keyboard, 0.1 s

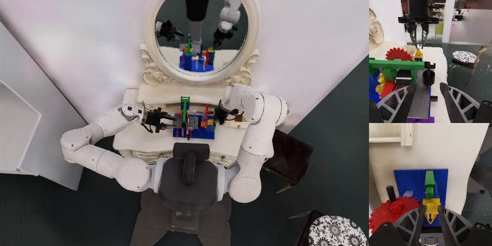R 175 1079 597, -25 97 2, -9 0 -100, 22. L -53 1060 560, 93 37 -4, -3 -2 -100, 37. Camera 1242, 1 88 47, 100 -1 0

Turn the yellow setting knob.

R> a1 f2
